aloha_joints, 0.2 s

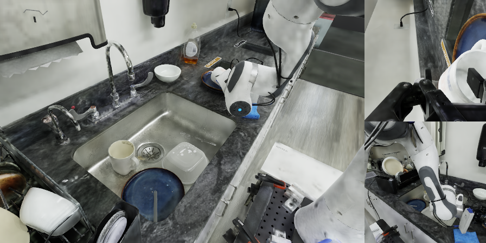R joints -3 24 -24 -134 -139 122 81, 512 -408 97, 47 -87 -13, -7 11 -99, 51. Camera 214 446 531, 41 -64 -65, -81 -59 6
[-0.046, 0.415, -0.425, -2.344, -2.424, 2.127, 1.407, 0.58]

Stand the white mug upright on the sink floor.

[-0.066, 0.450, -0.425, -2.290, -2.436, 2.155, 1.413, 0.58]
